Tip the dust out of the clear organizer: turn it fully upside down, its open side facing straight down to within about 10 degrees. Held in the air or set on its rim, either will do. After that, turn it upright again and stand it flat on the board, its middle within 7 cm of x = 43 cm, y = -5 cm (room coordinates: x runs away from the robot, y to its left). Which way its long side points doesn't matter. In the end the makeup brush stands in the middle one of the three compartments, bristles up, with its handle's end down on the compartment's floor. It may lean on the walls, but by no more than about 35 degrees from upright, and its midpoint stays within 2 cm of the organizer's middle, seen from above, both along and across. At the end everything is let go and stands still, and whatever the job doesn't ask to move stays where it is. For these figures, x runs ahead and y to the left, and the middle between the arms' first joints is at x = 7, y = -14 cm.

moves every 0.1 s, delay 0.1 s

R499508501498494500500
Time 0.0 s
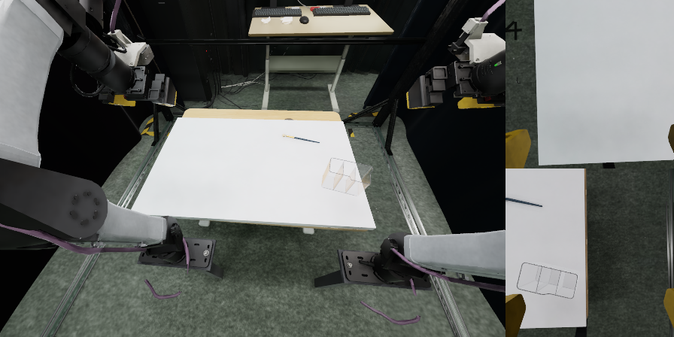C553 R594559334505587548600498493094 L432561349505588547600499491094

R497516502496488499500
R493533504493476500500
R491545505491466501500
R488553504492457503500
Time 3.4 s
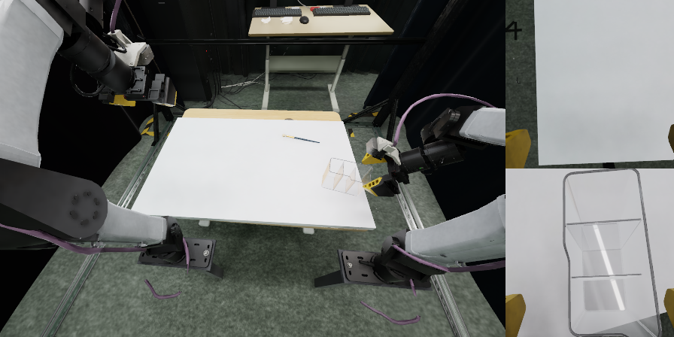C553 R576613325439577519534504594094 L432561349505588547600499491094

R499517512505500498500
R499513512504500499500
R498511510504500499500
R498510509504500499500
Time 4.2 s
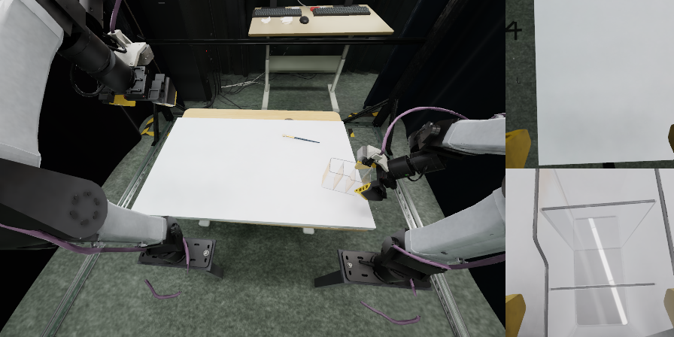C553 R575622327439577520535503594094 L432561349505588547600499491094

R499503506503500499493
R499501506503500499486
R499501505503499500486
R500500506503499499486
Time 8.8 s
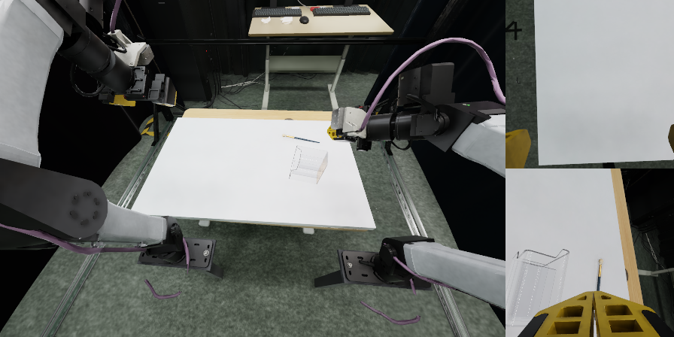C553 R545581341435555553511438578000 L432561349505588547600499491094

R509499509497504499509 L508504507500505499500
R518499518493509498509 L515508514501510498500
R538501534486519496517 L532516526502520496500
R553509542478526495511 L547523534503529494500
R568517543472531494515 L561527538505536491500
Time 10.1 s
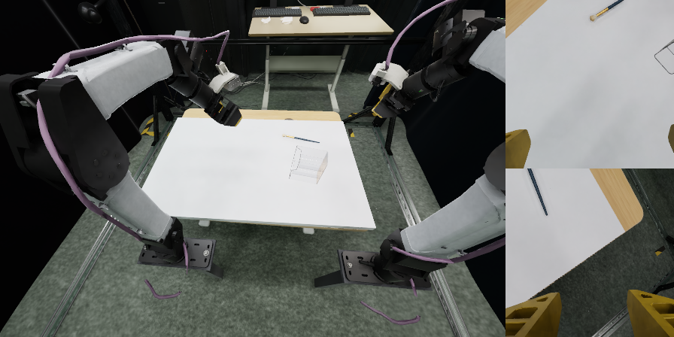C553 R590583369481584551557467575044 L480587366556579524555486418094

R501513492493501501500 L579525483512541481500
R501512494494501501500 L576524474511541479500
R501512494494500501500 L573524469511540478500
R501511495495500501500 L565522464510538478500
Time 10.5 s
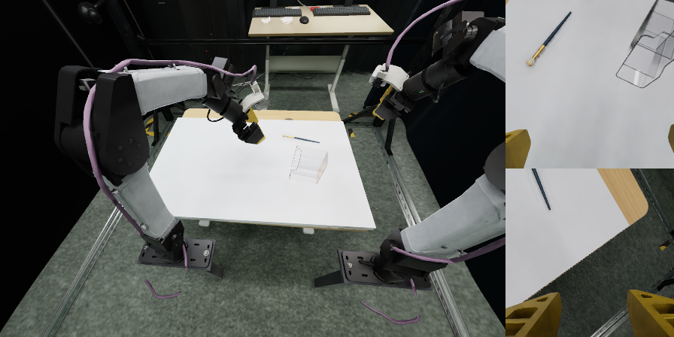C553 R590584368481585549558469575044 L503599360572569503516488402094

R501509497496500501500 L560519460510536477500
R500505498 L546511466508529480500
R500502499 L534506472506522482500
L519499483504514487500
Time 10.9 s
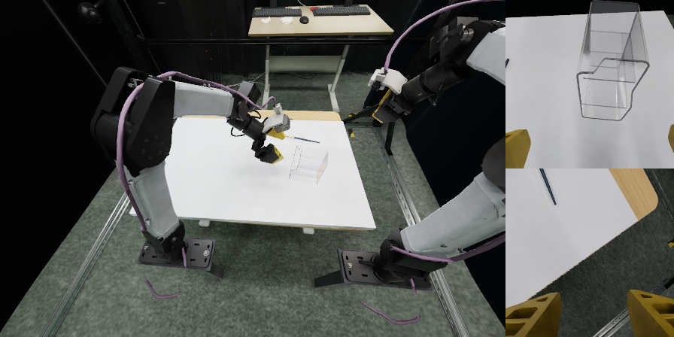C553 R590586367481587546559473576044 L520607349580557483482495402094

L510496490501508491500
L505495493500505493500
L504497493498504495500
L503498493497504496500
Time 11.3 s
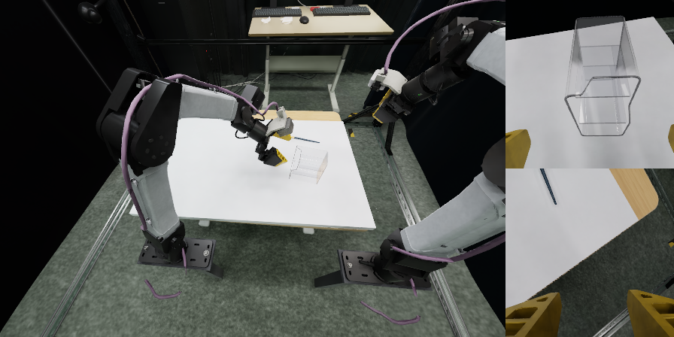C553 R590586366481587546559473576044 L523607347582553480476501403094

L502499492497503497500
L502499493497503498500
L501500495498502499500
L501501496
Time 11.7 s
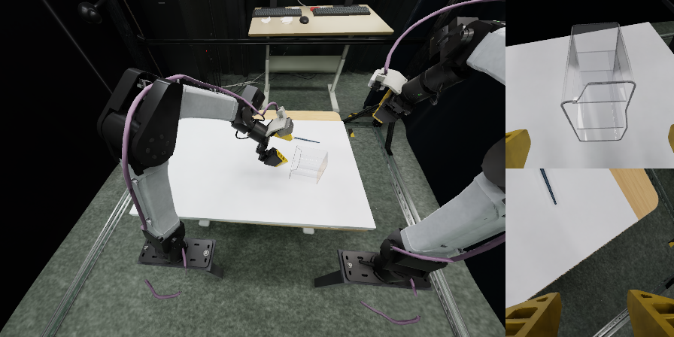C553 R591586366481587546559473576044 L523607346583550477473501404094

L500501498
hold
hold
hold
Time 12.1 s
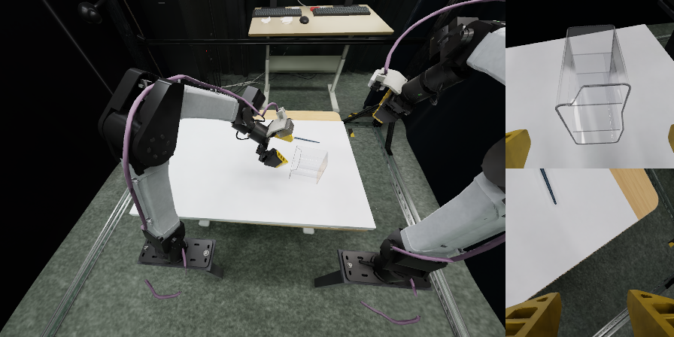C553 R591586366481587546559473576044 L523607345583550476472500404094

hold
hold
hold
L509505499
L518511497501499501500
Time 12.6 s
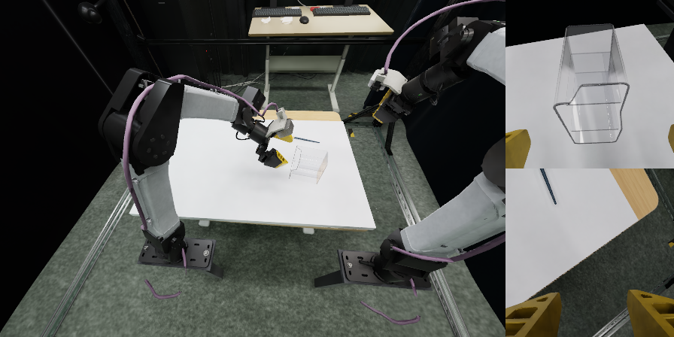C553 R591586366481587546559473576044 L523607345583550476472499404094

L526516496
L525519498501497502500
L521518502501495503500
L516515506502494502500
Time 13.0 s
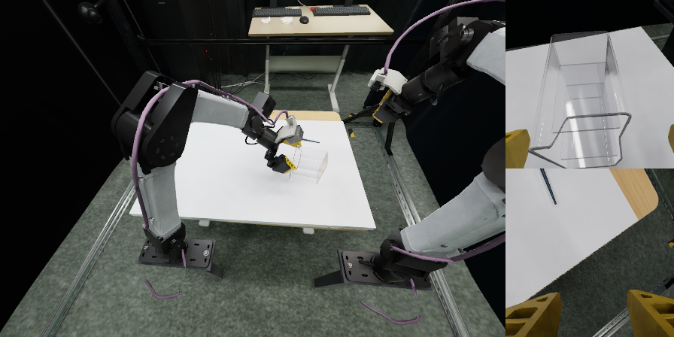C553 R591586366481587546559473576044 L530610341582549472469498405094

L512510507503495502500
L510509507503495502500
L508508506502495502500
L508508506502496502500
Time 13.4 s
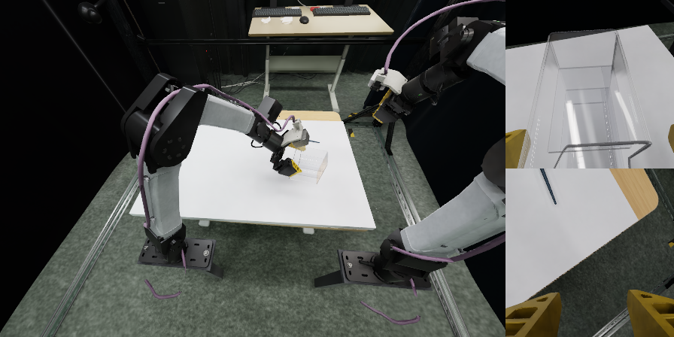C553 R591586366481587546559473576044 L535613341582550474471498404094

L508508505502496502500
L508509505502496502500
L508508506503496501500
L506505507503496501500
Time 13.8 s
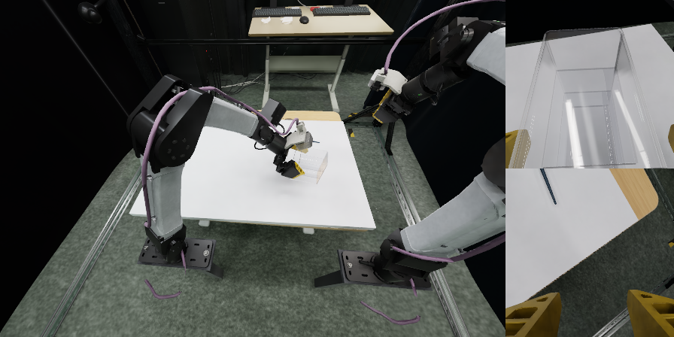C553 R591586366481587546559473576044 L537616340582551474472497404094

L504504507503496501493
L502503507503497501493
L501503506502497501486
L500503506502497501486
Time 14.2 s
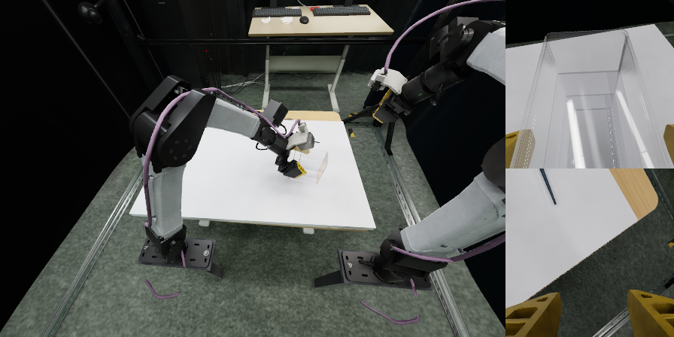C553 R591586367481587546559473576044 L538616340582551475472498404086

L500503506502497501486
L500502505502497501486
L500502504501498501486
L499502502501499501486
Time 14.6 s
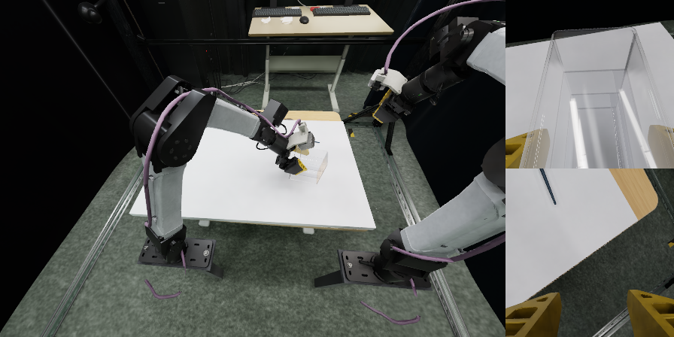C553 R591586367481587546559473576044 L539616342582552477474499403064

L500501500500500500486
L500501500500500500486
L500501500500500500493
L500501500500500500493
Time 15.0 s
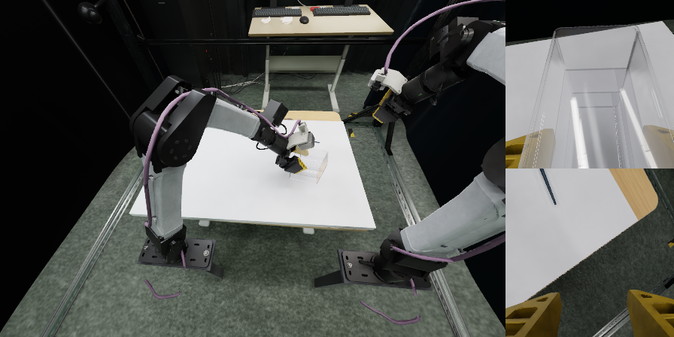C553 R591586367481587546559473576044 L539617342582552478475499403059

L500501500500500500493
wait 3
L495489501
L490478501
L482455509508494497490
L475432515515488493490
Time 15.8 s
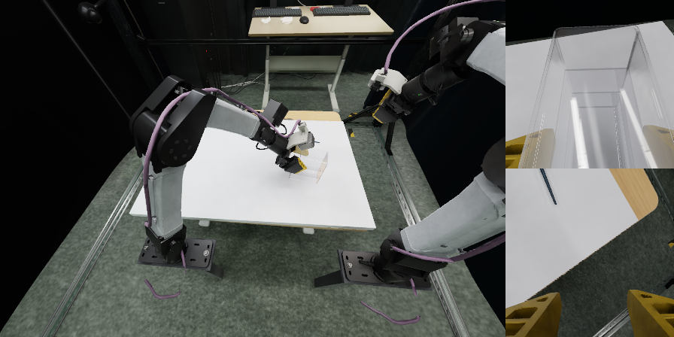C553 R591586367481587546559473576044 L538616342582553478475499403059

L470413524525480486490
L472403531531476480490
L478400536533473475490
L482399539532472472490
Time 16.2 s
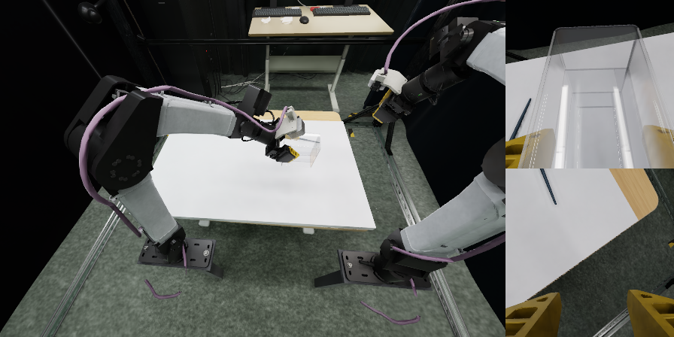C553 R591586366481587546559473576044 L528598346588548503493519402059

L483393539530472469490
L482384538529473466490
L480376535528475463490
L477372531527476461490
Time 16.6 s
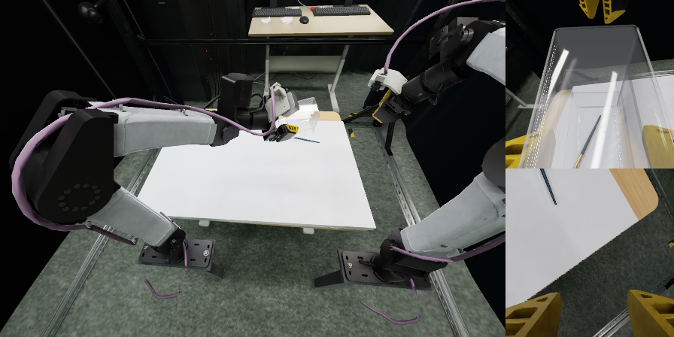C553 R591586366481587546559473576044 L525580354591527531520538410059

L474371527526478459490
L472369523525480457490
L469364522526482454490
L468361521527484451490
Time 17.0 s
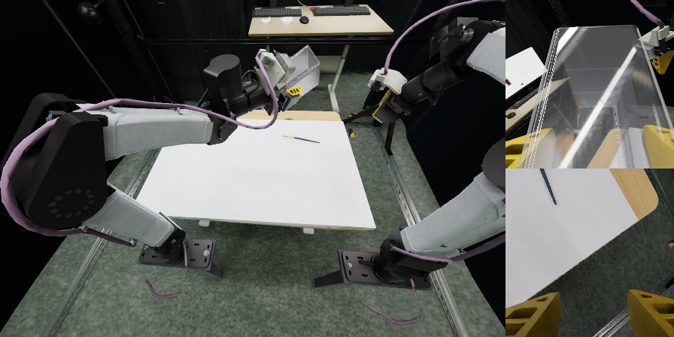C553 R591586366481587546559473576044 L521552364584487553553542426059

L465369519526486450490
L462377516524489449490
L459387512524492448490
L457395508524495449490
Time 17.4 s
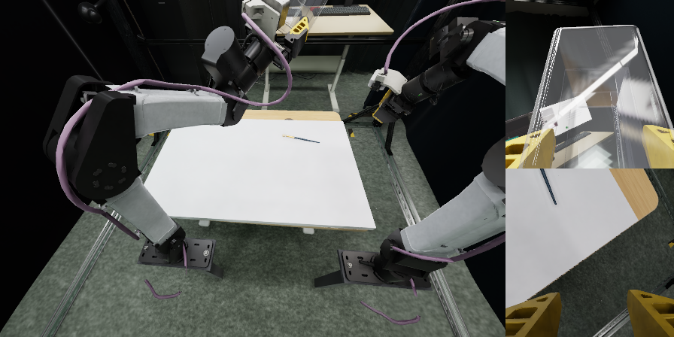C553 R591586366481587546559473576044 L518522374563446556576527441059

L459416501520497457490
L462436496516499465490
L468456491511499477490
L475469490508499485490
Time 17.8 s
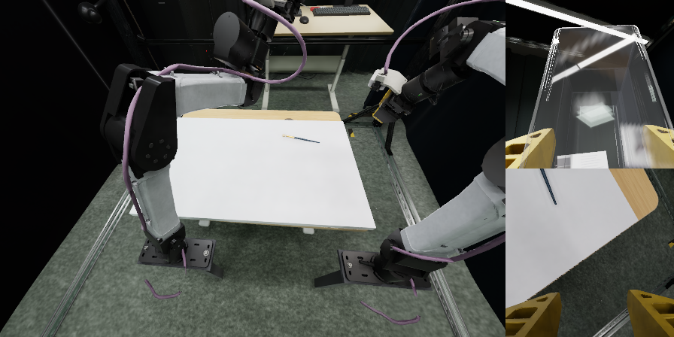C553 R591586366481587546559473576044 L513502379535419546584506446059

L481478492505499491490
L485481494504499494490
L488483495503499496490
L489483496503499496490
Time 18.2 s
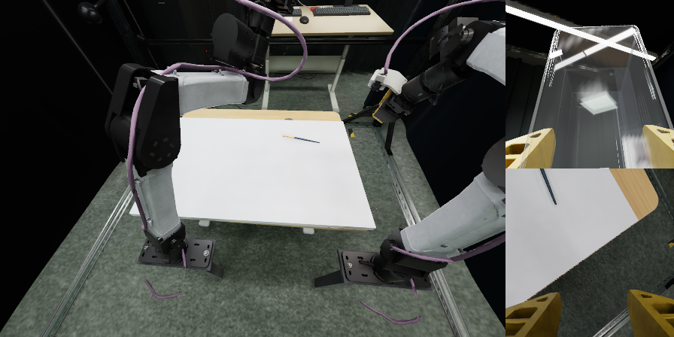C553 R591586366481587546559473576044 L510499378529415544585501447059

L490486496502499497490
L493490497
L497495498
L498495497
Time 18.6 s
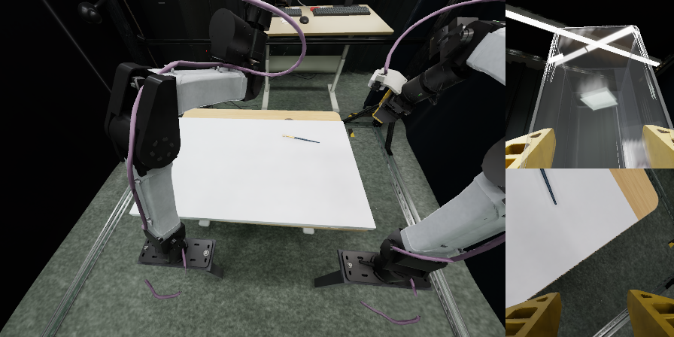C553 R591586366481587546559473576044 L508497378526413543585500448059

L499495497
L499495497
L499495497
L499496497
L498496496
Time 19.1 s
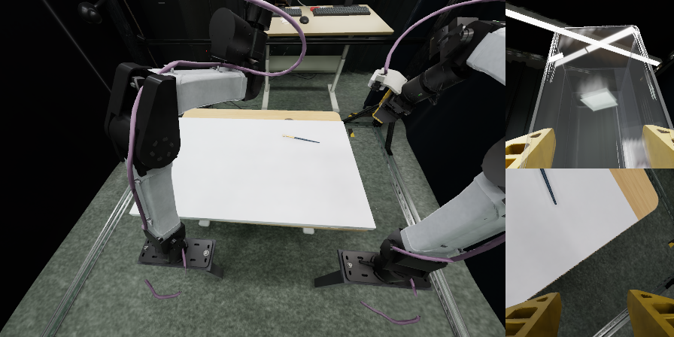C553 R591586366481587546559473576044 L508497378526414543585500448059

L498496496
L498496497
L499498498
hold
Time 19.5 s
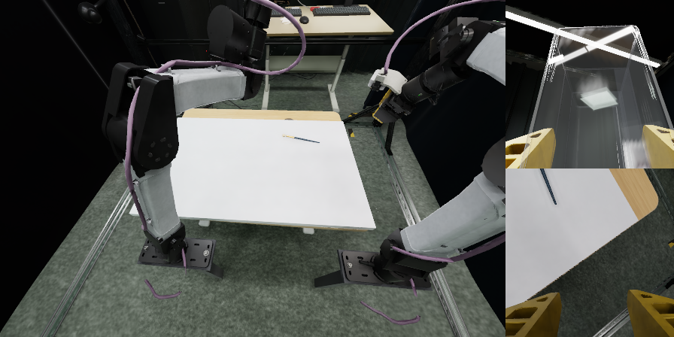C553 R591586366481587546559473576044 L507495377526413543585500448059

L501502501
L501502501
L501502501
L501502501
L501502501
L501502501
L501502501
L501502501
L500508500496499504490
L500514499491497507490
L498530497482493515490
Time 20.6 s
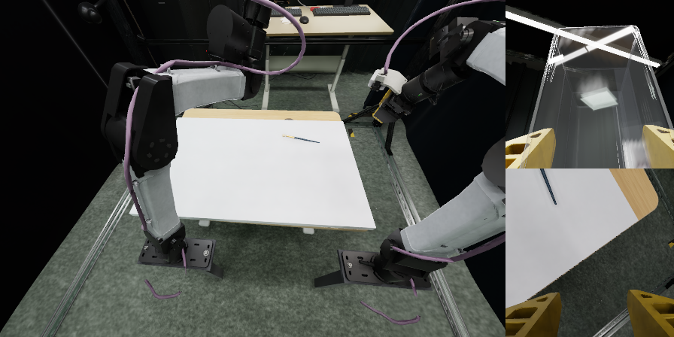C553 R591586366481587546559473576044 L507496377527414544585500448059

L497540495476490521490
L496552493472488527490
L498560495471487531490
L502572498470488535490
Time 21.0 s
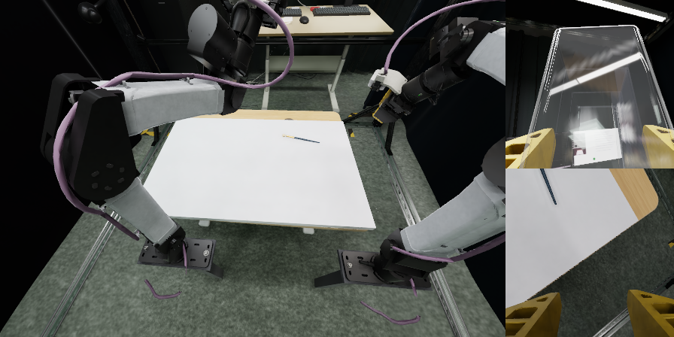C553 R591586366481587546559473576044 L503506374537433564589506455059

L505582501469489538490
L505590503469490541490
L503593501469491542490
L501593498471493543490
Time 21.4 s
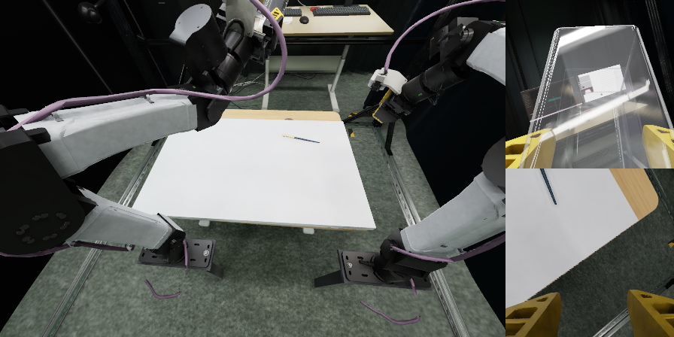C553 R591586366481587546559473576044 L502522371546462580589522460059

L499592494472494544490
L497591492473496545490
L495590490474498545490
L493583489475500545490
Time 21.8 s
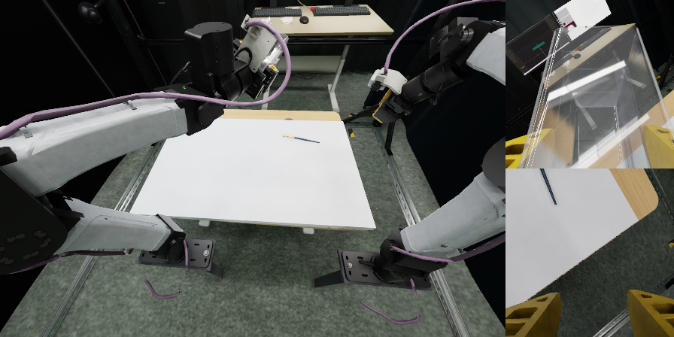C553 R591586366481587546559473576045 L501550370547513587574548453059

L493574489477502544490
L495570490477504544490
L494572489476506545490
L492570488475508546490
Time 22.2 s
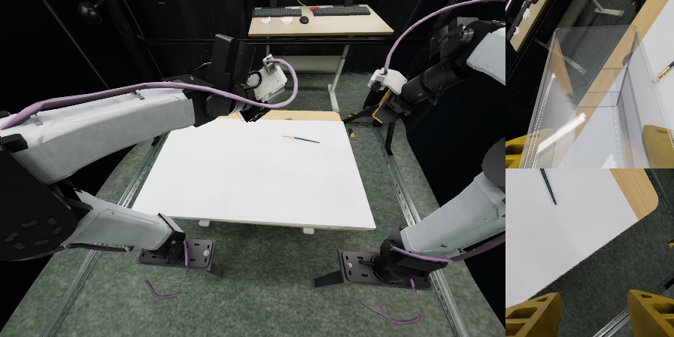C553 R591586366481587546559473576045 L499572366535551578549561438059

L490567486475509546490
L488560486475511545490
L487556484474512545490
L486550484473513545490
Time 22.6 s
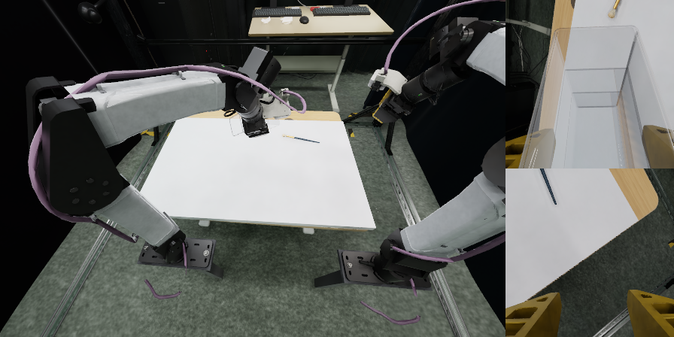C553 R591586366481587546559473576045 L498590364513580559517557420059

L485546482472514545490
L483542481471515545490
L481541479469516545490
L480545479471515541490
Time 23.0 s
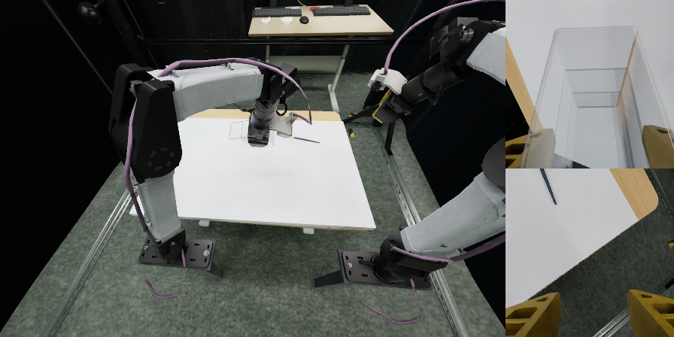C553 R591586366481587546559473576045 L497603362485592537487535407059

L479549479473514538490
L479544480480511529490
L483536485486508520490
L488525490492505512490
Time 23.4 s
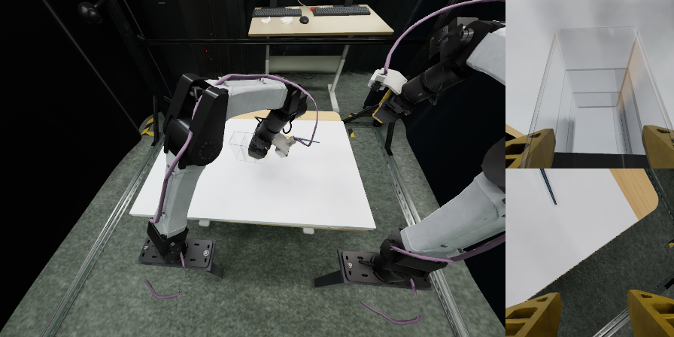C553 R591586366481587546559473576045 L495617359462590520470509405059

L489523492495504510490
L491521493496503509490
L491519493496503508490
L493515494496502508490
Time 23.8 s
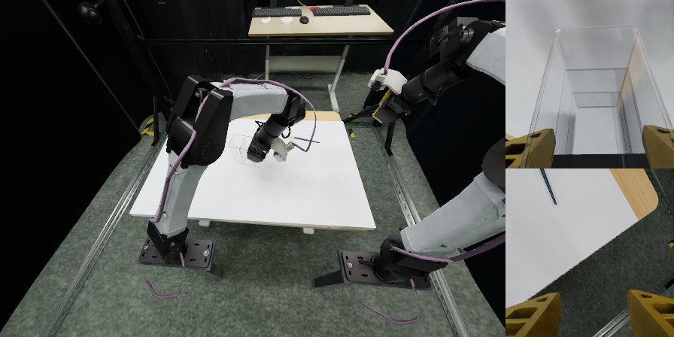C553 R591586366481587546559473576045 L494620358460590519468506405059

L492513493496502508490
L492512493496502508490
L492512493496502508490
L493511493496502507490
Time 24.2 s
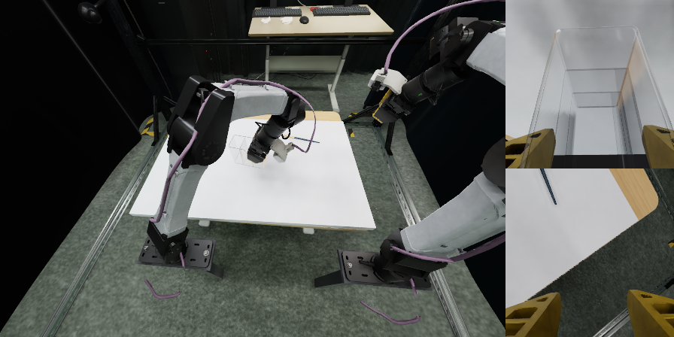C553 R591586366481587546559473576045 L494621358460589519468506405059

L494508493496502506490
L495506494496501503490
L496504496497500501490
L498503497
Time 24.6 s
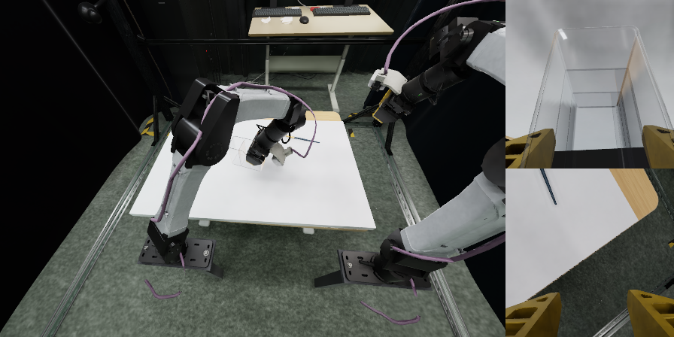C553 R591586366481587546559473576045 L492623357454587519465502406059

L500503497
L502502497
L501502498
L501502498
L501502498
L502502498
L502502498
L502502498
L502502498
L502502498
L501502498499499499536
L501502498499499499536
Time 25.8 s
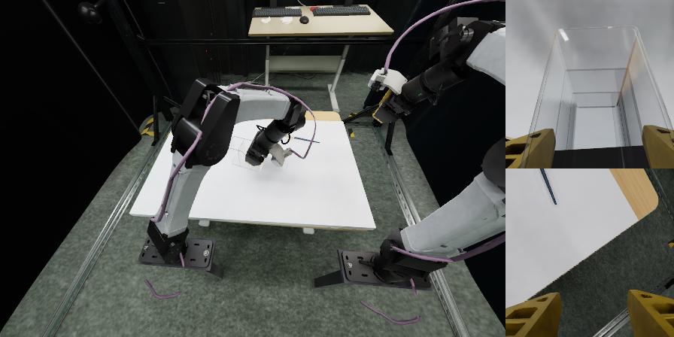C553 R591586366481587546559473576045 L492623356454587518465501406065

L501499501500500500524
L501495506503500501500
L500494508504501501500
L500493508504501501500
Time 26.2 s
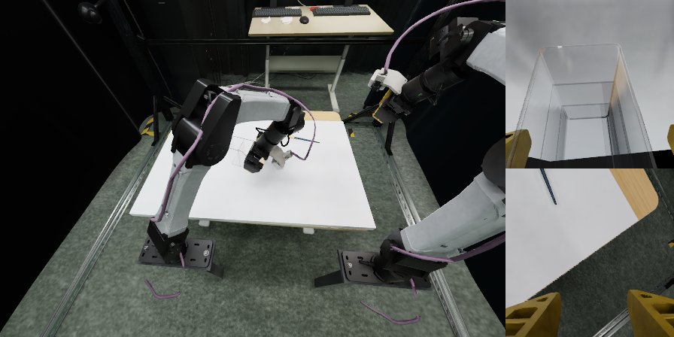C553 R591586366481587546559473576045 L492625354455588514466497406093

R492504508498498500500 L502481506504501501500
R485508516496496501500 L504470505504501501500
R469518530492493501500 L501448503507497496500
R455523539490490501500 L496431500510494491500
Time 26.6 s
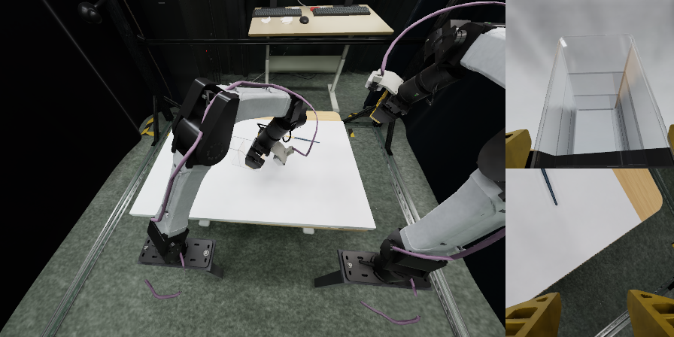C553 R589589369479588543557476578045 L494620357457588517466501406093

R443530539488489500500 L477427502512482485500
R439535535486489498500 L462425507514472479500
R439540526485490497500 L447435510513462475500
R438543520485491496500 L441448510511458474500
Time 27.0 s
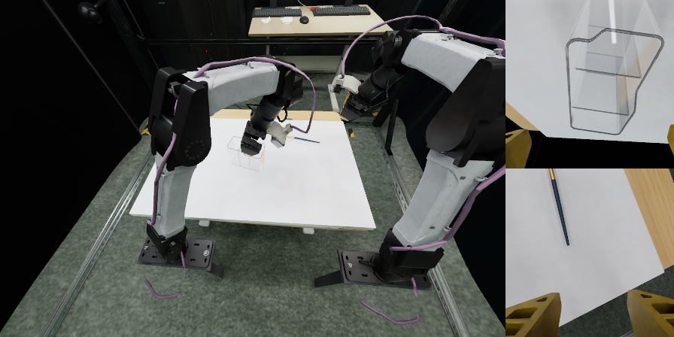C553 R570600384472592529544486588045 L488602359466592521483516403093

R442544509486492495500 L444458503510457474500
R445543503487493494500 L448463497509458474500
R459533498489495494500 L451463492510458474500
R471524498492497495500 L452461490512458473500
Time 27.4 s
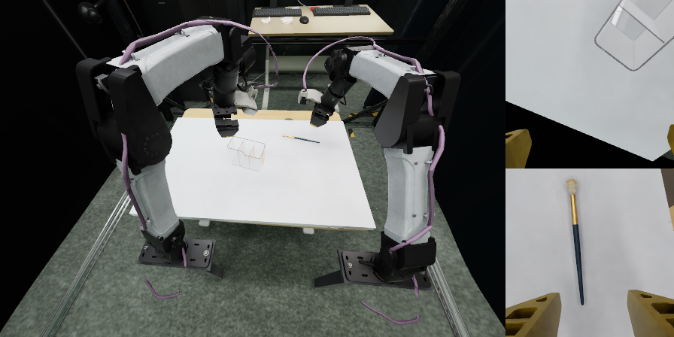C553 R549615390472595514533496594045 L467588363479596519531525408093

R487512496495499496500 L454460485514458473500
R497503496497501497500 L456460483515458472500
R503499497498502497500 L459460480516458472500
R503499498498501497500 L461461479517458472500
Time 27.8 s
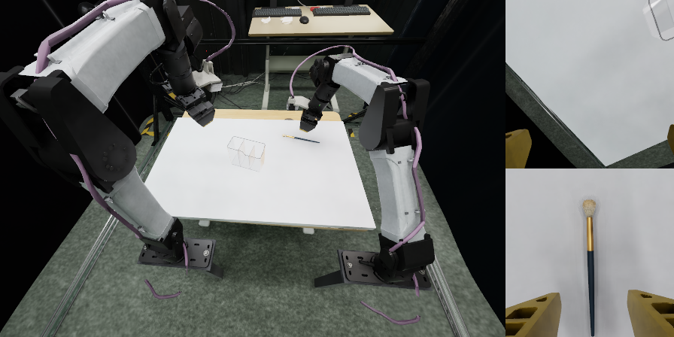C553 R543620389473596509530500595045 L449576359492597524573522436093

R502499498499501497500 L466463477518461474500
R502499499499501497500 L470464477518463475500
R502502498498501498500 L481470482517471479500
R502501498 L489476488515478483500
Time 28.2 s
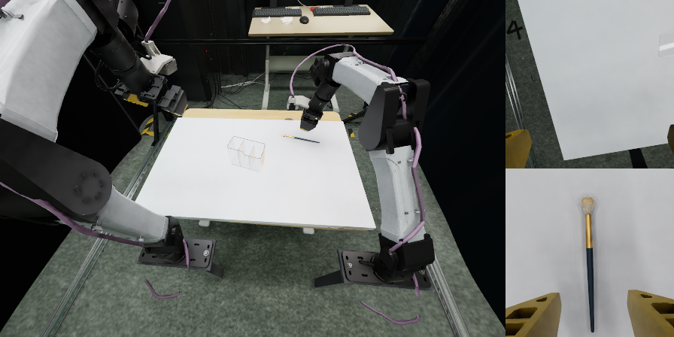C553 R543619389474596509531499595045 L434566351500593537596510476093

R501501499 L498486496510488488500
R500502499 L502491503508494492500
L503493505506498495500
L503494506506499497500
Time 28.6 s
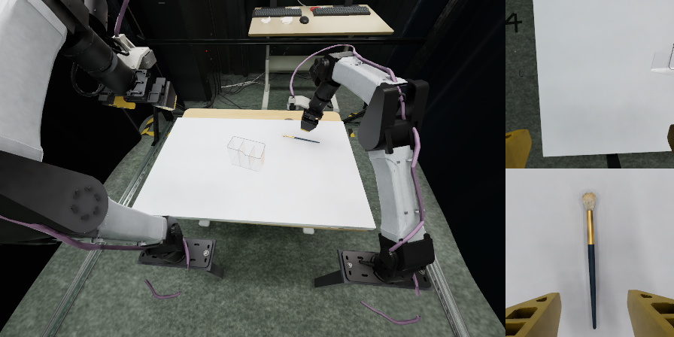C553 R544619389475597508531501595045 L432562348503591542600501490093

L502494506506499498500
L502494505506499498500
L501494504506500499500
L501495502505500499500
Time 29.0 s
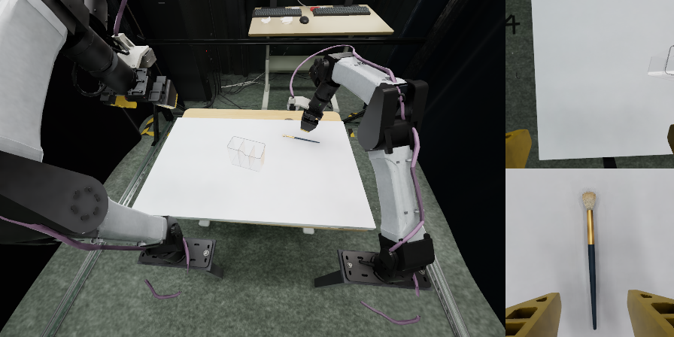C553 R544620389475597507531501595045 L432562348504590543600499491093

L500495501503500500500
L500497501
hold
hold
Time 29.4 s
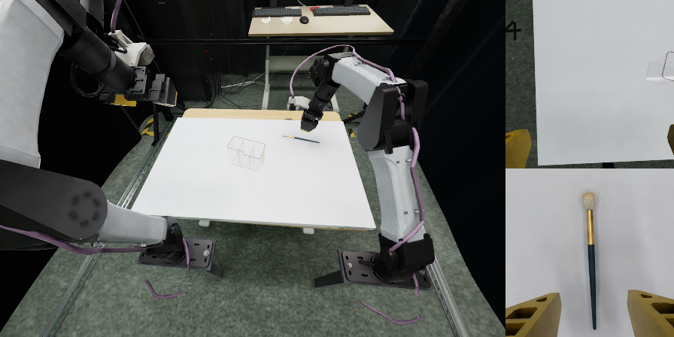C553 R544620389475597508531501595045 L433561349505588547600499491093

R491508503
R482517506
R476526508501500500495
R473529508501500500495
R476525507501500500494
R483520508
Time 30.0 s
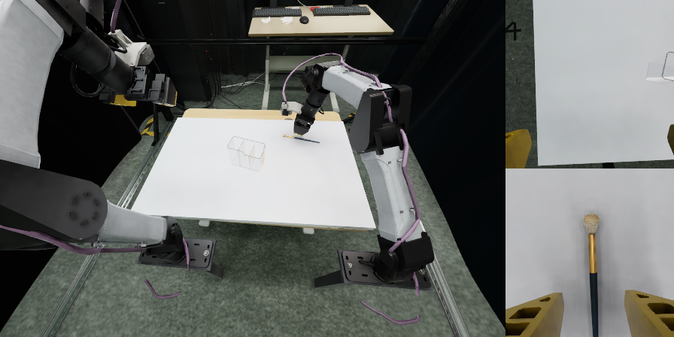C553 R537627390475597507531501595040 L433561349505588547600499491093

R488514508
R491511507502502500492
R493509506502501500495
R493509505
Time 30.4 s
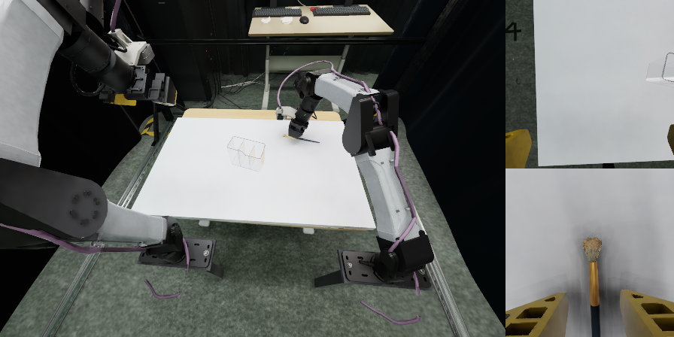C553 R534632392475597507531502595035 L433561349505588547600499491093

R494510503
R494510503
R494510502
R494509502
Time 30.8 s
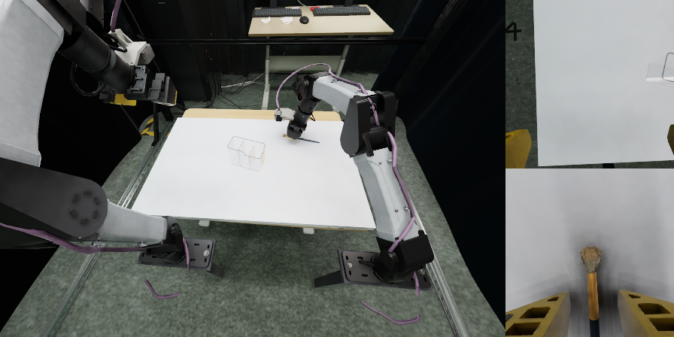C553 R533635392475596507532501595032 L433561349505588547600499491093

R496508501
R497507499
R498505500501500499495
R498504499501500499495
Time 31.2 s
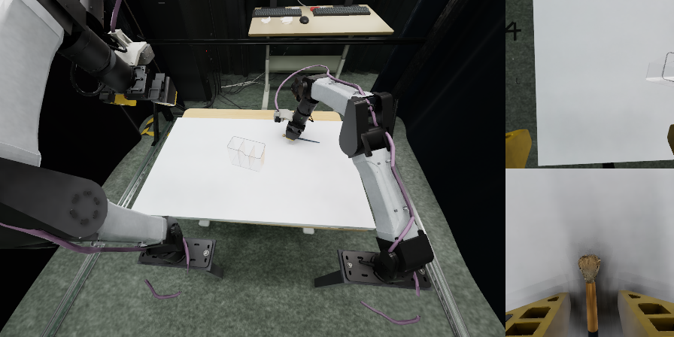C553 R532636393474596508532501595031 L433561349505588547600499491093

R498504498500500499490
R498501498500500499490
R499501497499500499490
R500501497499500499490
